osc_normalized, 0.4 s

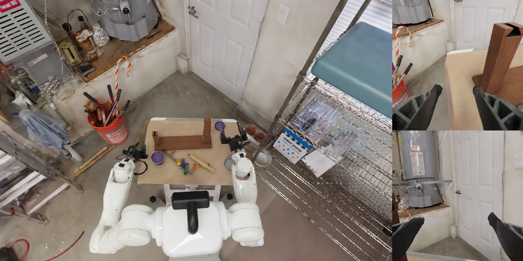R 534 -228 252, 99 16 3, 16 -99 -3, 85. L 488 299 92, 86 -21 -47, -24 -97 -1, 47. Camera -99 3 1283, 50 -3 -86, -3 -100 2

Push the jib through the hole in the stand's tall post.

[-0.135, 0.238, 0.028, -0.108, 0.175, 0.354, -0.99, -0.044, -0.265, 0.056, 0.155, 0.022, -0.426, -0.07]
